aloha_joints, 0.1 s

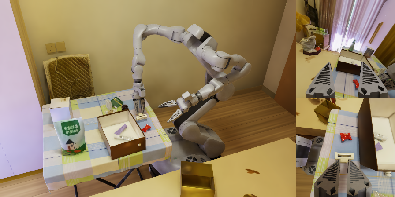R joints 48 -44 -123 -119 56 -42 19, 415 -38 65, 5 31 -95, 100 6 7, 31. L joints 126 -16 -8 -165 -16 24 -14, 345 247 237, 94 -3 -34, 8 -95 30, 119. Camera 910 1480 1286, -29 -77 -56, -94 35 0
[2.194, -0.287, -0.135, -2.888, -0.271, 0.411, -0.238, 0.99, 0.835, -0.763, -2.141, -2.078, 0.984, -0.731, 0.327, 0.26]

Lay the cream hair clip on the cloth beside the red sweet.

[2.194, -0.287, -0.135, -2.888, -0.271, 0.411, -0.238, 0.99, 0.816, -0.751, -2.139, -2.065, 0.988, -0.732, 0.318, 0.22]
